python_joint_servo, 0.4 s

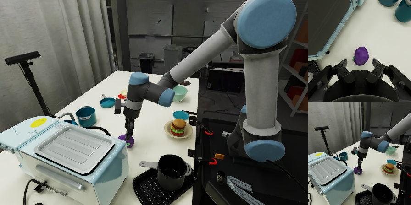R joints -184 -73 118 -148 -83 -28, 566 126 90, 23 11 -97, 42 -91 0, 85. Camera 298 660 608, 21 -83 -51, -97 -24 0
arm.servo_j([-3.210, -1.269, 2.051, -2.579, -1.446, -0.487])
arm.gripper.move(0.085)

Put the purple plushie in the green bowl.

arm.servo_j([-3.217, -1.254, 2.046, -2.590, -1.441, -0.494])
